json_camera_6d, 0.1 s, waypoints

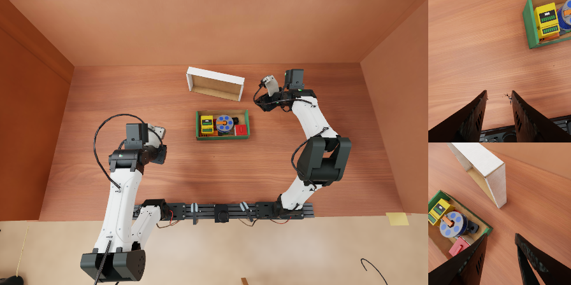R 207 -191 848, -46 -17 87, 79 -52 31, 46. L -216 32 748, 6 -6 100, 98 21 -5, 39. Camera 878, 0 -30 -95
{"right": {"position": [0.207, -0.191, 0.848], "rotation": [-0.400, -0.835, -0.378, 0.794, -0.522, 0.313], "gripper": 0.046}, "left": {"position": [-0.216, 0.032, 0.748], "rotation": [0.207, -0.975, -0.075, 0.976, 0.211, -0.049], "gripper": 0.039}}

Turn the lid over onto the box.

{"right": {"position": [0.201, -0.214, 0.849], "rotation": [-0.457, -0.660, -0.596, 0.583, -0.729, 0.360], "gripper": 0.055}, "left": {"position": [-0.215, 0.034, 0.754], "rotation": [0.220, -0.974, -0.056, 0.972, 0.224, -0.069], "gripper": 0.040}}
